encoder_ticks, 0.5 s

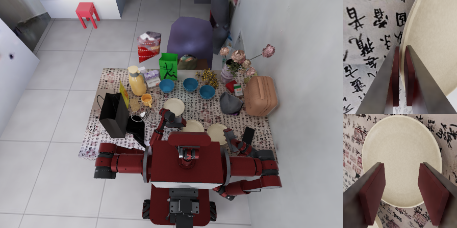R joints 87 -109 -63 -139 2 103 37, 291 -334 103, 50 4 -87, -80 -36 -48, 33. L joints -95 -122 125 -101 0 109 -31, 377 6 57, -5 -46 -89, -12 -88 47, 4. Camera -169 49 1375, 46 3 -89, 3 -100 -2
3041,806,1327,468,2070,3216,2468,33,967,655,3471,899,2044,3292,1694,4

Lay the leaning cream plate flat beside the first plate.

3036,808,1328,468,2074,3213,2467,33,999,670,3496,889,2027,3296,1717,0
